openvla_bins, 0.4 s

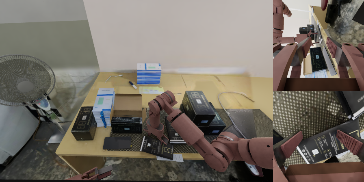R 116 290 708, 14 69 71, 78 37 -50, 81. L -124 356 526, 88 -9 47, -22 80 56, 40. Base. Camera 688, -1 -76 -65

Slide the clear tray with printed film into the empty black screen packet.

117 131 125 129 111 111 255 128 128 128 128 128 128 125 128 128 128
